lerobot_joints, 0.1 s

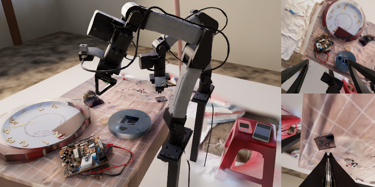R joints 41 93 58 -58 0 -79, 197 -61 46, -3 -2 -100, 87 49 -4, 7. L joints 41 77 97 -84 6 11, 222 394 296, 41 20 -89, 47 -88 2, 98. Camera -200 939 644, 39 -77 -50, -89 -45 -1
{"right_j1.pos": 40.6, "right_j2.pos": 92.8, "right_j3.pos": 58.3, "right_j4.pos": -57.8, "right_j5.pos": 0.0, "right_j6.pos": -79.2, "right_grip.pos": 7, "left_j1.pos": 40.6, "left_j2.pos": 76.7, "left_j3.pos": 97.2, "left_j4.pos": -83.9, "left_j5.pos": 6.3, "left_j6.pos": 10.7, "left_grip.pos": 100}

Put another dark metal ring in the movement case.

{"right_j1.pos": 42.5, "right_j2.pos": 90.8, "right_j3.pos": 56.1, "right_j4.pos": -55.6, "right_j5.pos": 0.0, "right_j6.pos": -80.8, "right_grip.pos": 4, "left_j1.pos": 40.6, "left_j2.pos": 76.7, "left_j3.pos": 97.2, "left_j4.pos": -83.9, "left_j5.pos": 6.3, "left_j6.pos": 10.7, "left_grip.pos": 100}
